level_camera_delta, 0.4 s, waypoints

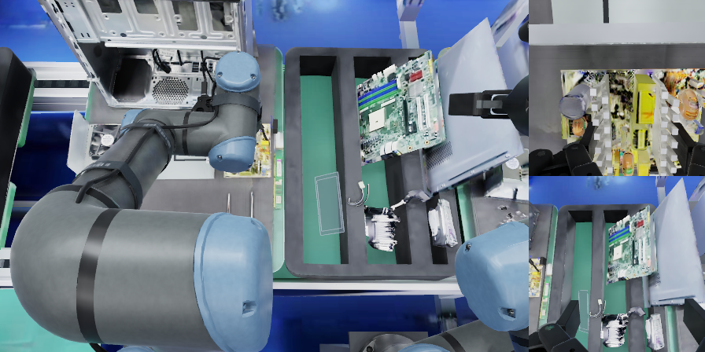R 308 550 301, -2 88 48, 100 2 0, 88. L -45 952 417, 0 100 0, 0 0 100, 65. Camera 985, 0 94 34, 100 0 0

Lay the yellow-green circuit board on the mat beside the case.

L501366483500500500501
